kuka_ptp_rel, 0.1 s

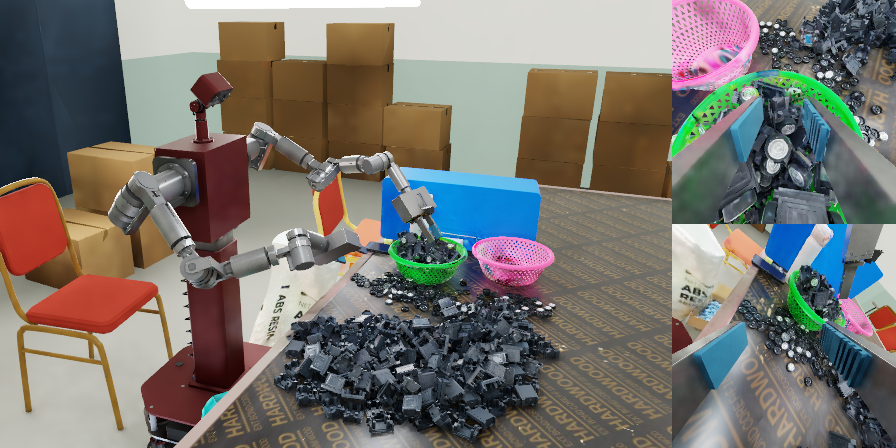R joints -40 72 55 -71 85 65 -88, 517 -41 159, 24 84 -48, 86 5 51, 66. L joints -153 -95 127 -47 -24 62 -11, 715 199 158, 62 -24 -74, -36 -93 0, 36. Camera 1034 -1616 863, -32 88 -34, 94 34 0

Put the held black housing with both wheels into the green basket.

; hold
